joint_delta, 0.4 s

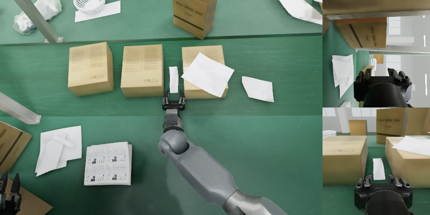R joints -49 57 -26 89 50 -2 42, 598 -170 8, 92 -1 -40, -1 -100 0, 50. L joints 153 -69 -36 -126 -120 -15 45, 210 346 181, 98 17 -10, 10 2 99, 49. Camera 152 -200 872, 39 9 -92, 3 -100 -9

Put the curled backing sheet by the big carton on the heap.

R498505498485495511492501 L500500500500500500500501
